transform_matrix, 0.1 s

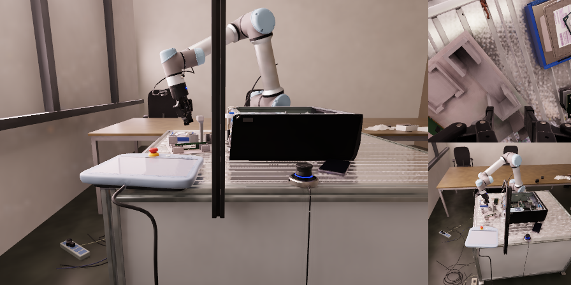R 364 -393 113, -8 26 -96, -92 35 18, 40. Camera 1559 -277 255, -98 0 -20, 0 100 0
matrix: -0.385 -0.919 -0.083 0.364 -0.898 0.353 0.264 -0.393 -0.213 0.176 -0.961 0.113; gripper: 0.040

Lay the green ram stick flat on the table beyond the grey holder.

matrix: 0.069 -0.997 -0.042 0.462 -0.994 -0.073 0.084 -0.380 -0.087 0.036 -0.996 0.102; gripper: 0.039
